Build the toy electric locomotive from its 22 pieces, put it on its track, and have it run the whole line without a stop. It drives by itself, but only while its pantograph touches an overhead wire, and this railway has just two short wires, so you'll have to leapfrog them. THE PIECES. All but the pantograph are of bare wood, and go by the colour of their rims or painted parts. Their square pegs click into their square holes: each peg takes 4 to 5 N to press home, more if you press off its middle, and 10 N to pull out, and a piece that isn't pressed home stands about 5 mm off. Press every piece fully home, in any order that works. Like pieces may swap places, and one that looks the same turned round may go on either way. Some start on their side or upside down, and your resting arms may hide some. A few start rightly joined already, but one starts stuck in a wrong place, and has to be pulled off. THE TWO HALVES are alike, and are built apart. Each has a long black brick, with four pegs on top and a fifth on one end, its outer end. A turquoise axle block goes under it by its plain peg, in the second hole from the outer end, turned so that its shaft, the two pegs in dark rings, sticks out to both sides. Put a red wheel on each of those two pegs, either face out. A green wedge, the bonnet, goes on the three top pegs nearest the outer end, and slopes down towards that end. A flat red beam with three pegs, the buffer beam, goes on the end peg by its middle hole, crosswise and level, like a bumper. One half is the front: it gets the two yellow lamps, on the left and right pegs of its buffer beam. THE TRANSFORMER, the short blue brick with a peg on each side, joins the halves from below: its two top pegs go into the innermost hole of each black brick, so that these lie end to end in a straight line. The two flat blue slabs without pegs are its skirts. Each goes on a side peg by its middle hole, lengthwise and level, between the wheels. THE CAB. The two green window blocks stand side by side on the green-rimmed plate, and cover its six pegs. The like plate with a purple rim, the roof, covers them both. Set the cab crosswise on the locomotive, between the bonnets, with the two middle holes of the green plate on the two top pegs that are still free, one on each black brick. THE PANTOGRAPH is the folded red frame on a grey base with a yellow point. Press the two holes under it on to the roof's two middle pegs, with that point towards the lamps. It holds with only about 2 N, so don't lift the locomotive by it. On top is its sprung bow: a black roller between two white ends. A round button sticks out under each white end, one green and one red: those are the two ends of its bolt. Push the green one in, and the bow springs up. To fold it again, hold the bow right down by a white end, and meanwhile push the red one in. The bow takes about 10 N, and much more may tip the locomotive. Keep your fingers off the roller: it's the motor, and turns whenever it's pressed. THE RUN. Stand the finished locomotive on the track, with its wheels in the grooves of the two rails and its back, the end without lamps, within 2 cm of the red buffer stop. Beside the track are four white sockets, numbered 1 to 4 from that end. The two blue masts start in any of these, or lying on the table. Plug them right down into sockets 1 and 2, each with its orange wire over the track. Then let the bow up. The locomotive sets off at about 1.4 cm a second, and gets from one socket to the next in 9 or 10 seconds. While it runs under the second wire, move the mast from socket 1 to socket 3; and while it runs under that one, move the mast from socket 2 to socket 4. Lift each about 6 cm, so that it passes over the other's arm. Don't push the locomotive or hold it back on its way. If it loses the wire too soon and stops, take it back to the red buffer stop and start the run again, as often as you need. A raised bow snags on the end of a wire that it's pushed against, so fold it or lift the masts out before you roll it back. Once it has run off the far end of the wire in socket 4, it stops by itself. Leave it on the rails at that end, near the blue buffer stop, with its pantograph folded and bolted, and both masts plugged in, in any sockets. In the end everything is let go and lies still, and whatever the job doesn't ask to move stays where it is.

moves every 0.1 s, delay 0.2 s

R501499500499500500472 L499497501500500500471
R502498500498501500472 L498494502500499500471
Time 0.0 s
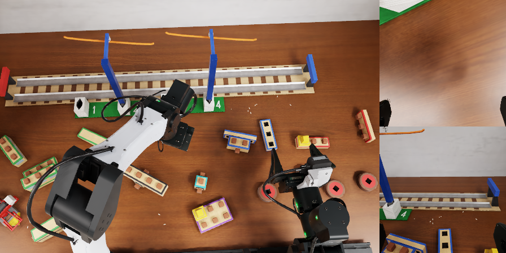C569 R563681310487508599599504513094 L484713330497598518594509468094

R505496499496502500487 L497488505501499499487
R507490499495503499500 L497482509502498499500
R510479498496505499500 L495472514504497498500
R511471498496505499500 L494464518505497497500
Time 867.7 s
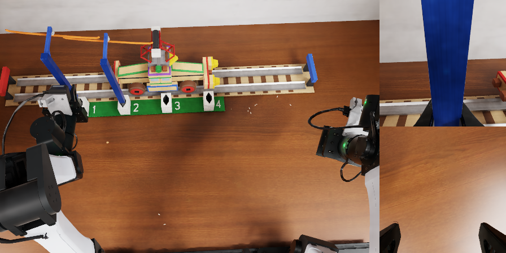C569 R588679310512592537596500470068 L418692358498510599600501502016

L505566482482501492490
L505559485485500491490
L504559488487500489490
L504555489488501494490
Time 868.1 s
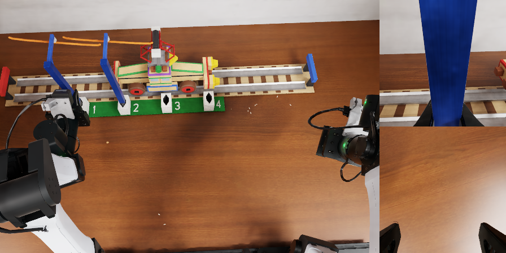C569 R588679310512592537596500470068 L418697357498512599600500502016

L503550491488502500490
L502536494491502499490
L501524498493501498490
L501525498493501497490
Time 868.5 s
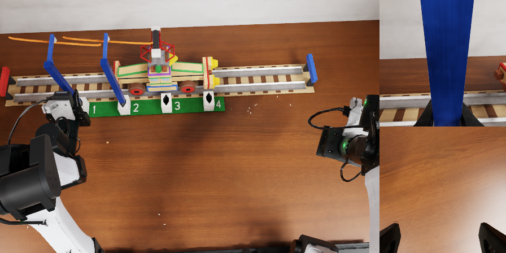C569 R588679310512592537596500470068 L418697358498507600600501502016

L501526498493501497490
L501526498492501497490
L501526498492501497490
L501526498492501497490
L501526498492501497490
L501526498493501497490
L501526498493501497490
L501526498492501497490
L501526498492501497490
L501526498493501497490
L501526498493501497490
L501526498492501497490
L500500500500500500490
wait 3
L498509499498501496490
L497516499498502493490
L497523497497502491490
L497529496496502490490
L500533496492501494490
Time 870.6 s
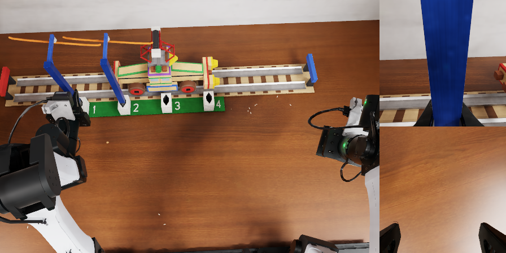C569 R588679310512592537596500470068 L418697358498506600600500502016

L502538496489501498490
L504538497485501502490
L506539499482501506490
L504534498485500503490
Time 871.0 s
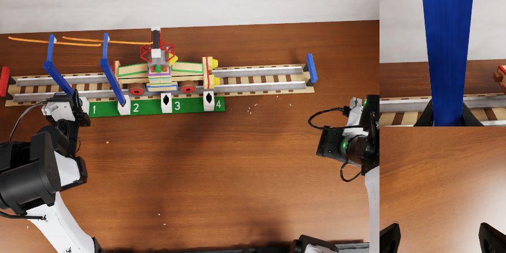C569 R588679310512592537596500470068 L418697358499504600600500501016

L500520495493500499490
L500516495496501498490
L500511496497501497490
L501512496497501497490
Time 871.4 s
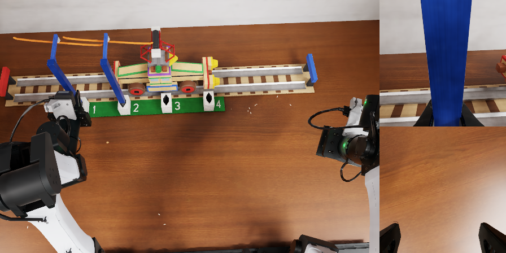C569 R588679310512592537596500470068 L418700359499511599600501501016

L501512496497501498490
L501512496497501498490
L501512496497501498490
L501512496497501498490
L501512496497501498490
L501512496497501498490
L501511496497501498490
L501511497496501498490
L501511497496501498490
L501511497497500498490
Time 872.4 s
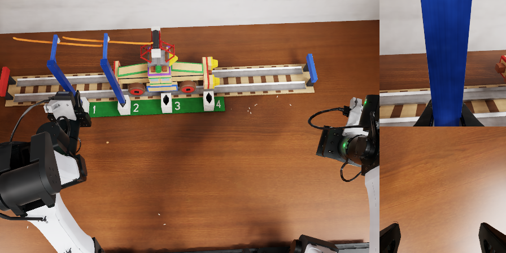C569 R588679310512592537596500470068 L418700358499510599600501501016

L501511497497500498490
L501511497496500498490
L501511497496501498490
L501511497496501498490
L501511497496500498490
L501511497496500498490
L501515496495500498490
L502519495494500498490
L502519495494500498490
L502519495494500498490
L502519495494500498490
L502519495494500498490
L502518495494500498490
L502518495494500498490
L502517496495500498490
L502517496495500498490
L502517496494500498490
L502517496494500498490
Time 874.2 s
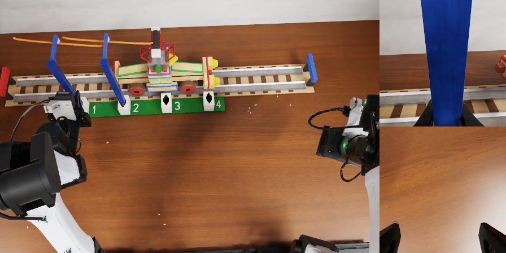C569 R588679310512592537596500470068 L418700358499510600600501501016

L502517496494500498490
L502516496495500498490
L502516496495500498490
L502517496494500498490
L502517496494500498490
L502517496494500498490
L502516496495500498531
L502516496495500498531
L501514497495500499522
L499497502
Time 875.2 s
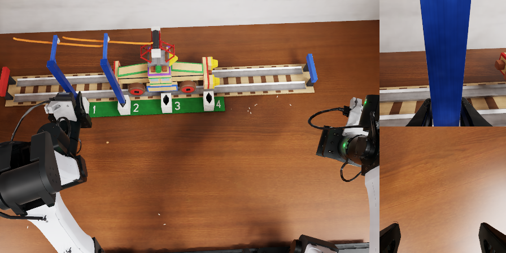C569 R588679310512592537596500470068 L418704357499513599600500501035

L499492503
L499491503
L498484502505500501500
L497478501506500501500
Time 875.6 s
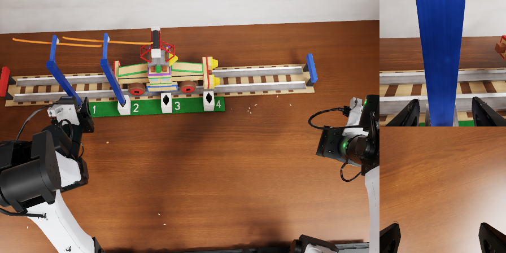C569 R588679310512592537596500470068 L419707356500518598600498501046

L496477495506500502500
L496477491506500502500
L497474485507500502500
L498472484507500502500
L498474489506500502500
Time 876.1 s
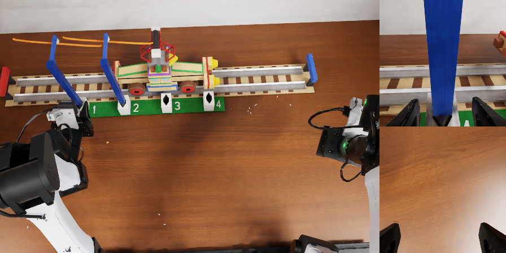C569 R588679310512592537596500470068 L419708353500518598600498501046

L499470489505500502500
L501466486505500502500
L501464488504500502500
L501467492504500502500
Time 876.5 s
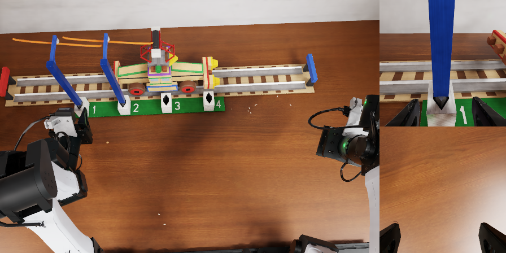C569 R588679310512592537596500470068 L419705346500518598600497501046

L499473498505500502500
L498478501505500502500
L497483502504500502500
L497482503505500502500
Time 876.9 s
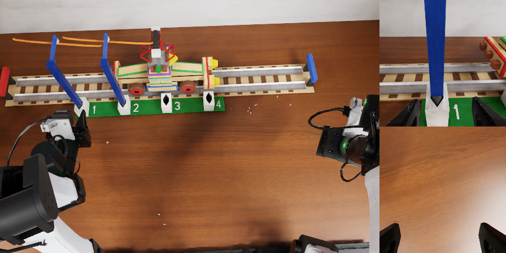C569 R588679310512592537596500470068 L420701343500519598600496500046

L497481503505499503500
L497481503505499503500
L497481503505499503500
L497481503505499502500
L497482503505499502500
L497482503505499502500
L497482503505499502500
L497482503505499502500
L497482503505499502500
L497482503505499502500
L497485503504499502500
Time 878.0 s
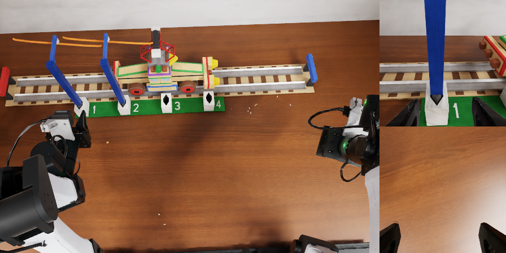C569 R588679310512592537596500470068 L420701343501519598600496500046

L497490503503499502500
L497494502
L497496502
L497496502
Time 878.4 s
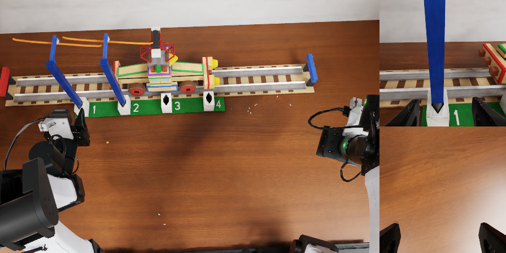C569 R588679310512592537596500470068 L420698343501516599600497500046

R499499503501500500460 L501497502501500501483
R498497506501500501460 L504498502500501501483
R496495511502501502460 L510500501499502501492
R494492517503502502471 L516501500499503501500
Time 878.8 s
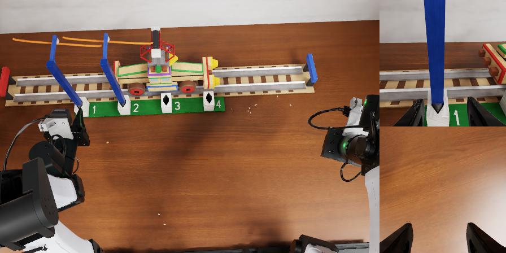C569 R588679310512592537596500470038 L420697343501516599600497500034

R490487525506503504485 L526504498497505501500
R487483531508504505500 L532508497496507502500
R484482534508505506500 L537509494495508503500
R480482537508505508500 L539511492494508503500
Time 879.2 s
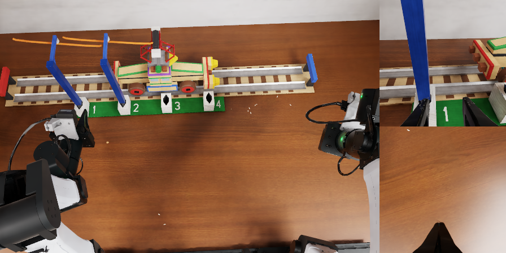C569 R586678314510592538595502469000 L426699342505519598600497495030

R480483534508505508500 L535509491495508504500
R477484534508506509500 L533508490496507504500
R474483535508506510500 L534510488495508505500
R472482538508506511500 L536512486494509505500
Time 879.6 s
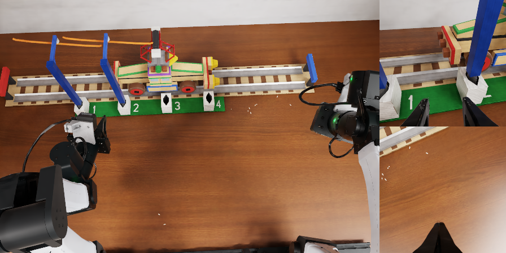C569 R581674324507589544594509466000 L438702339515525596599497486030

R479486527506505509500 L524507491497506505500
R477487526505504509500 L521504493498505504500
R473485529506504510500 L522505493498506504500
R467483535507504511500 L526505491498508504500
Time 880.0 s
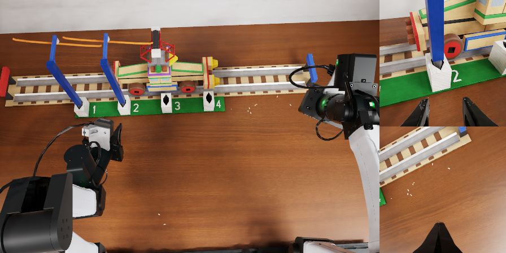C569 R574671334502587550591518463000 L448706335522532592597498477030

R475488525505504510500 L519504494498506504500
R473488523504504510500 L517499500500505503500
R470487525504504511500 L517494505502505502500
R462485531506503512500 L520492508503506501500
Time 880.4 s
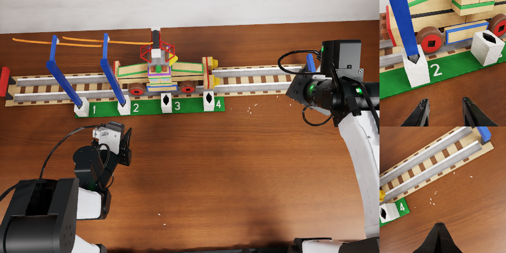C569 R566668342497584554588527462000 L455707333528535589596499470030

R472489523504503510500 L515491509504505501500
R471490520503503510500 L514483518506505499500
R467489522503503511500 L515478525508505498500
R459487526504503513500 L518473530509507497500
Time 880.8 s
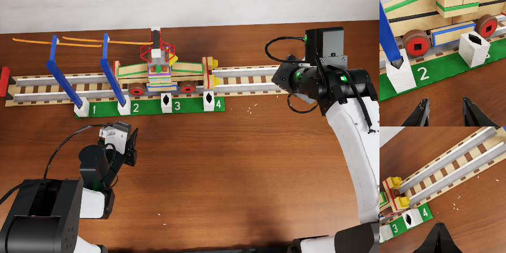C569 R557666350491581557585536461000 L459706333532534588594499466030

R469490520503502510500 L516482522506506497500
R468491517502503511500 L517482523506507496500
R464490518503503512500 L519480526506508495500
R456489522503502513500 L522472532509509494500
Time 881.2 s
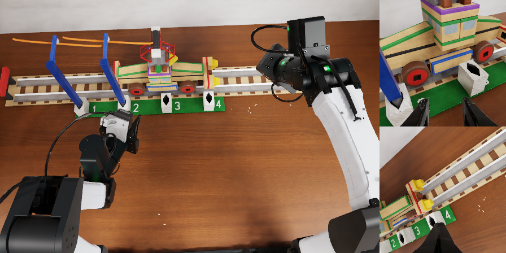C569 R547664356485579560580545461000 L462699340536526590593501462030

R467492515501502510500 L518478524507507496500
R467493514501502511500 L518481520505507496500
R463491515501502512500 L518481520505508496500
R454490517502501513500 L520477524507508495500
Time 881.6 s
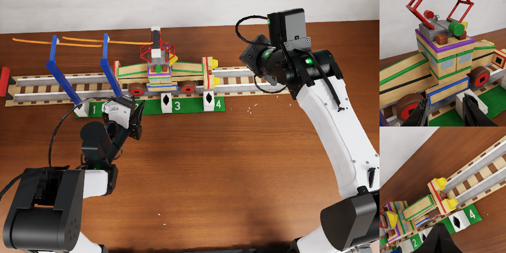C569 R537662361479576562575553460000 L466691348542516589590501457030

R464493512501501510500 L517485517504507496500
R464495509500501511500 L516491515503506497500
R462492511500502512500 L516493517502505498500
R453491512500501513500 L518493521502505498500
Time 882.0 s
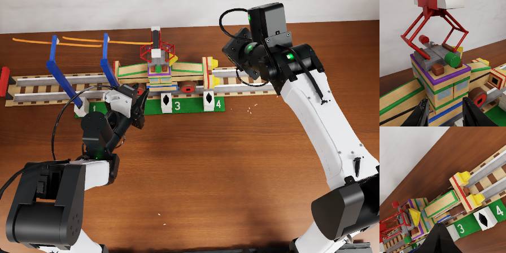C569 R525661365472572563569561460000 L469685353547509588588501453030

R463495508499500511500 L515495516502504499500
R463496506499500511500 L512500513
R461494507499501512500 L512503512
R452493507499501513500 L512503514
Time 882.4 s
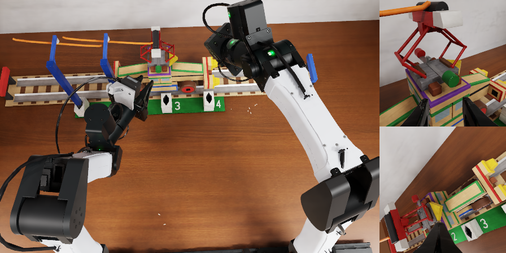C569 R514660367466569563562567460000 L472682358550506587587501450030

R461496504498500510500 L511502512
R462497502498500511500 L508503509
R460496503498500512500 L506503507
R456495501498500512500 L505503506
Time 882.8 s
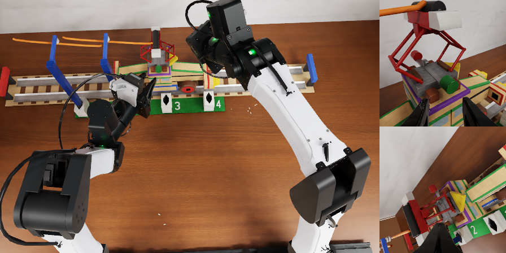C569 R502659369459566563555573459000 L474682360551505586586501449030

R456497499497499511500 L505502506
R462498499497500510500 L505502506
R468497500498500509500 L505502506
R476498500498500508500 L505502506
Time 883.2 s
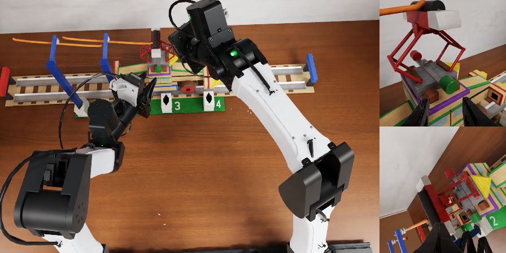C569 R490658369453563562548577458000 L474682360551506586586501449030

R479500500498500506500 L505502506
R481502500499499505500 L505502505
R481503500499499505500 L503502503
R483504499499499504500 L501501502
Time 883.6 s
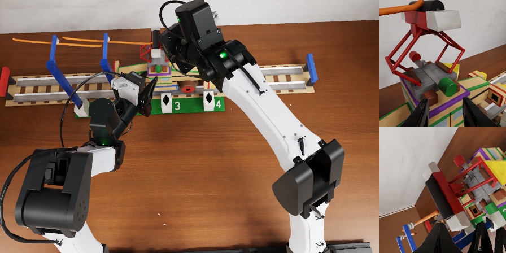C569 R484658369449561561542579456000 L475683361552506586586501448030

R487508499498499503500
R490512499
R492516499
R493519498
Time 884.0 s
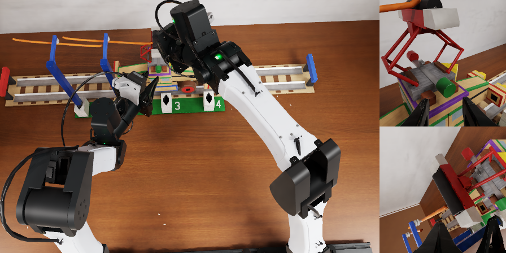C569 R481657369447558562539582457000 L475683361552506585585501448030

R494518497497499499500
R494514497
R494513497
R494512497
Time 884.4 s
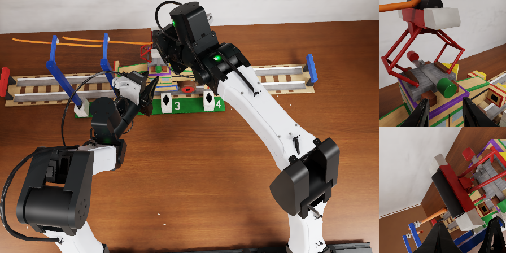C569 R480658369447557562538582457000 L475683361552506585585501448030

R494512497
R495511497
R495511497
R495511497
R495511497
R495511497
R495510498
R497508499
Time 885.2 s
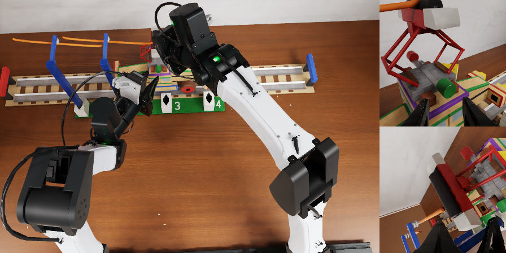C569 R480659369447558562539582457000 L475683361552506585585501448030

R498507500
R499506501
R499505501
R499505501
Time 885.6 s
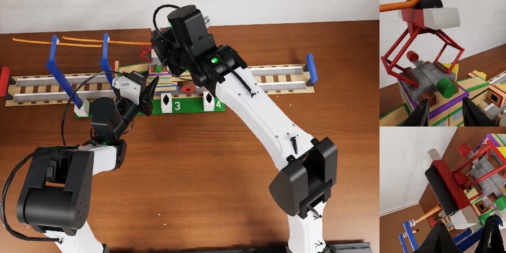C569 R479660368446558561539581456000 L475683361552506585585501448030

R499505501
R499505501
R499504500
R499502500
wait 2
L501500502
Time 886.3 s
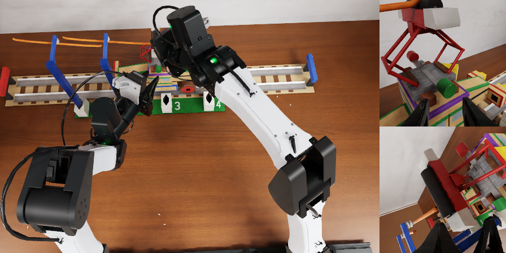C569 R479661368446559561539581456000 L475683361552506585585501448030

L502500504
L504500506
L504500507
L504500507
L504500507
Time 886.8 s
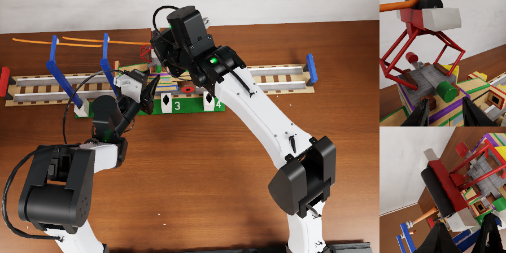C569 R479662368446559560539581456000 L476683363552506585585501448030

L504500507
L503500506
L502500504
hold
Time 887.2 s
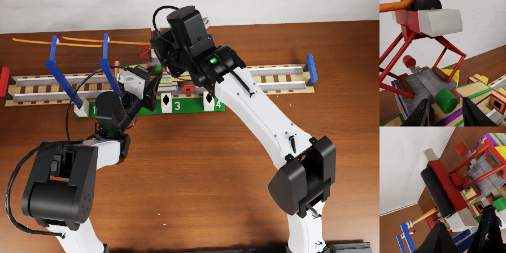C569 R479662368446559560539581456000 L478683365552506585585501448030

hold
hold
hold
L500500500500499499470
L500500500500499499470
